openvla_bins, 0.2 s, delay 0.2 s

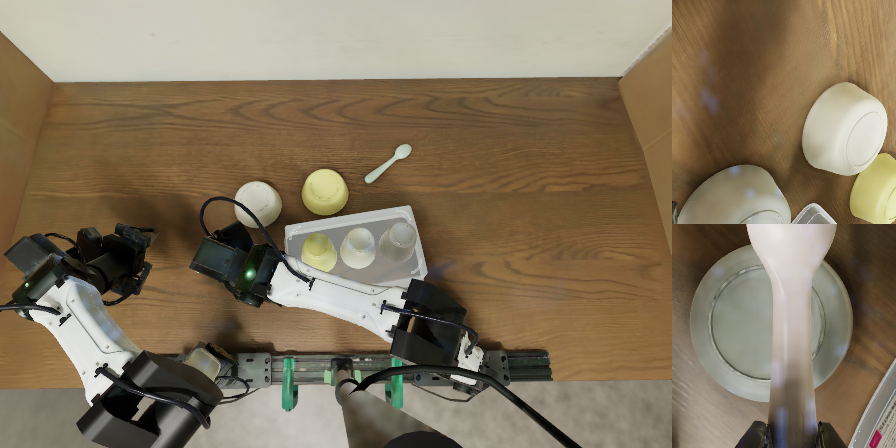R -171 91 787, -25 4 97, 81 -53 23, 16. L -366 49 757, 20 -30 93, 34 -87 -35, 78. Camera 910, 0 -32 -95

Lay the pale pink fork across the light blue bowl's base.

128 130 131 127 129 126 0 121 132 123 125 123 125 219
